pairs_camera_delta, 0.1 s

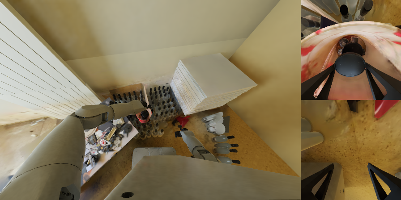R 368 451 1081, -2 51 86, 100 0 2, 89. L -76 159 965, -3 51 86, 59 70 -40, 74. Base. Camera 1002, 1 -51 -86

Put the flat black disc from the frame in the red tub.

R: position x=+0 y=+0 z=+0 | L: position x=+4 y=-7 z=+7 rotation rx=+1.2 ry=+0.6 rz=+0.0 grip=-41 | base forward=+0 left=+0 turn_left=+0.0
